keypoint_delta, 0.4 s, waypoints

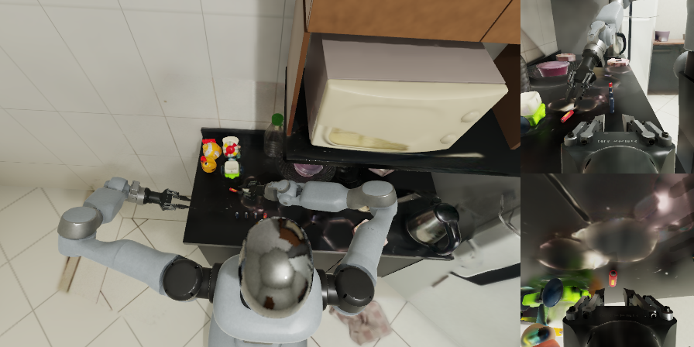R -73 1224 599, -75 59 32, -39 -1 -92, 28. L -275 1139 488, 95 30 -5, -6 0 -100, 28. Camera 1262, 2 87 49, 100 -2 0

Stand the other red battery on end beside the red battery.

R485527507502500504498501495 L499501501500499502500500493
